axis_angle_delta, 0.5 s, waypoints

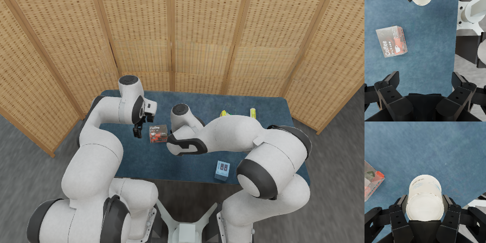R 327 51 157, 3 -2 -100, -62 -78 -1, 57. L 322 247 300, -2 1 -100, -100 2 2, 85. Camera -195 23 1152, 56 3 -83, 6 -100 1

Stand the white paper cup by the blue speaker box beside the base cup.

right position: 1.8 -18.7 0.6; rotation: 0.54 0.78 0.32 2.3; gripper: 5.7
